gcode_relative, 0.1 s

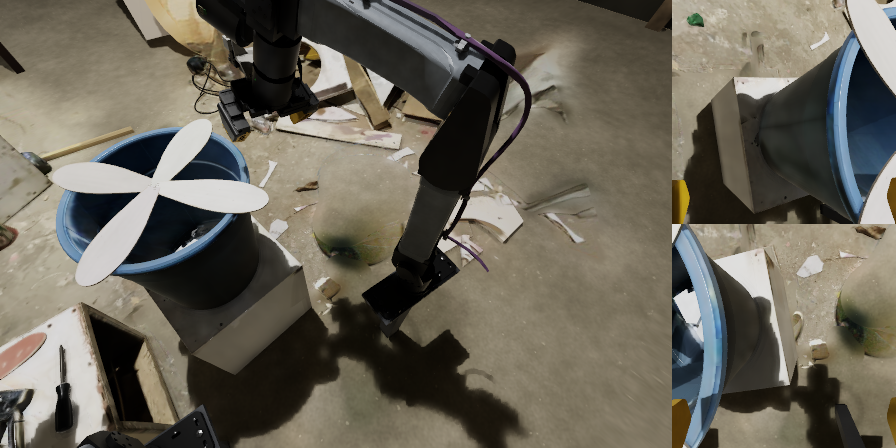R 305 -152 341, 36 9 -93, -1 -100 -10, 92. L 291 295 339, 56 -40 -73, 1 -87 49, 92. Camera -124 1 697, 45 -31 -84, -57 -82 -1

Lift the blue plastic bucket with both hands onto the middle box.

T1 G91 G1 X0.7 Y0.4 Z-0.2 A-0.1 B0.1 C-0.1 S93.0
T2 G91 G1 X0.0 Y-0.4 Z0.0 A0.0 B0.0 C0.0 S92.6
